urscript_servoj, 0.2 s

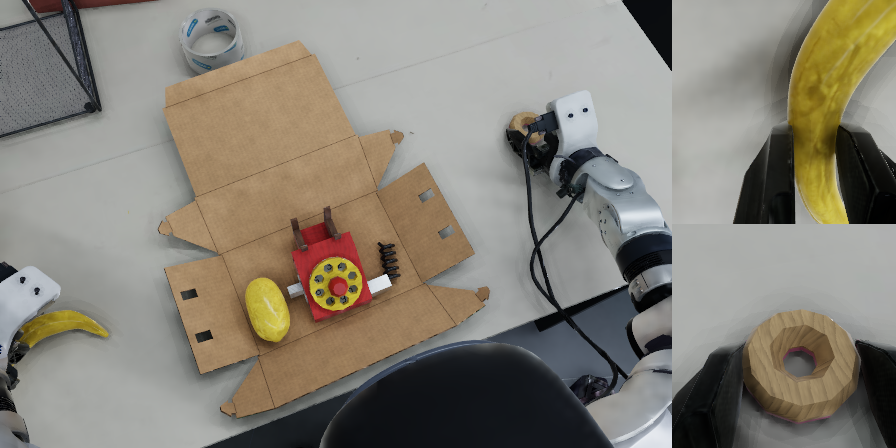R joints -28 -53 13 40 53 7 18, 371 -348 9, 88 0 -48, 0 -100 0, 49. L joints -78 65 -87 55 -24 15 -59, 323 361 16, 14 11 -98, -84 -52 -18, 16. Camera 94 45 674, 34 -13 -93, -36 -93 0
servoj([-0.4836, -0.9247, 0.2329, 0.6896, 0.9211, 0.1240, 0.3059]) # right
rq_move(103) # right
servoj([-1.3603, 1.1356, -1.5267, 0.9565, -0.4173, 0.2654, -1.0297]) # left
rq_move(205) # left

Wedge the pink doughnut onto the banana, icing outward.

servoj([-0.4390, -1.0532, 0.1841, 0.5118, 1.0397, 0.2998, 0.3379]) # right
rq_move(234) # right
servoj([-1.4571, 1.2772, -1.5348, 0.6961, -0.4061, 0.3294, -1.0564]) # left
rq_move(255) # left
